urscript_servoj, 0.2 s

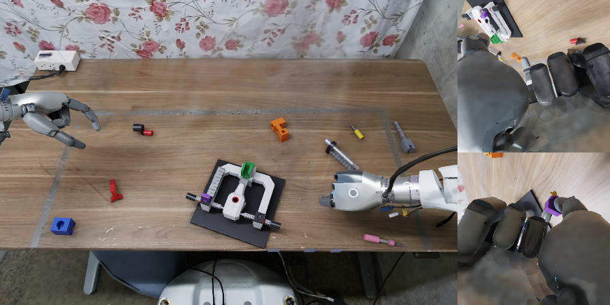R joints -93 -84 19 -110 -86 40 -33, 390 -267 100, 50 4 -87, -23 -96 -18, 7, tips -45 -145 235, -45 -160 233, -18 -133 140, 0 -134 138, 15 -145 126. L joints 45 69 5 -84 -23 -19 -59, 477 321 254, -37 -58 -73, 92 -14 -35, 58, tips -69 130 222, -70 200 222, -27 150 121, -12 153 121, 8 162 108. Camera 32 1 866, 55 -1 -84, -1 -100 0
servoj([-1.6180, -1.4698, 0.3300, -1.9266, -1.5020, 0.6995, -0.5776]) # right
rq_move(235) # right
set_thumb([-0.045, -0.145, 0.235]) # right
set_index([-0.045, -0.160, 0.233]) # right
set_middle([-0.018, -0.133, 0.140]) # right
set_ring([0.000, -0.134, 0.138]) # right
set_little([0.015, -0.145, 0.126]) # right
servoj([0.7814, 1.1979, 0.0829, -1.4591, -0.4031, -0.3304, -1.0334]) # left
rq_move(99) # left
set_thumb([-0.069, 0.130, 0.222]) # left
set_index([-0.070, 0.200, 0.222]) # left
set_middle([-0.027, 0.150, 0.121]) # left
set_ring([-0.012, 0.153, 0.121]) # left
set_little([0.008, 0.162, 0.108]) # left

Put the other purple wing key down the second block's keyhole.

servoj([-1.3714, -1.5140, 0.0932, -1.9543, -1.3492, 0.7611, -0.4773]) # right
rq_move(255) # right
rq_move(91) # left
